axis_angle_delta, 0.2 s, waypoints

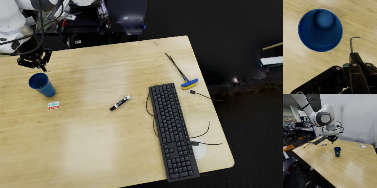R 551 -83 194, 11 3 -99, -50 86 -3, 2. Camera 995 311 820, -45 1 -89, 2 100 1

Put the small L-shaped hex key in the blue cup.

position: 0.7 -2.5 -0.3; rotation: 0.64 -0.35 -0.69 4.4; gripper: 0.0
